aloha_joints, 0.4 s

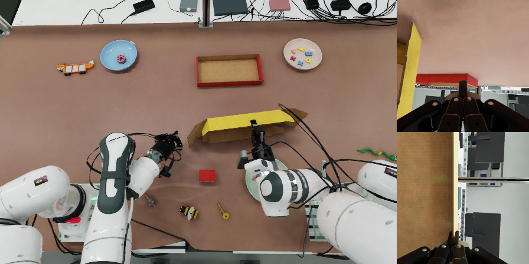R joints 145 27 -59 -156 -91 121 80, 295 -184 156, 98 11 -16, 16 2 99, 4. L joints 30 -66 -113 -165 5 213 83, 276 141 88, 74 -33 -59, 35 93 -7, 0. Camera -12 26 938, 33 2 -94, -1 -100 -2
[0.516, -1.160, -1.969, -2.887, 0.091, 3.710, 1.448, 0.00, 2.526, 0.469, -1.029, -2.721, -1.594, 2.118, 1.400, 0.04]

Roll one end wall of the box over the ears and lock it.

[0.569, -1.218, -1.997, -2.768, 0.064, 3.742, 1.528, 0.00, 2.522, 0.465, -1.025, -2.718, -1.597, 2.131, 1.395, 0.00]
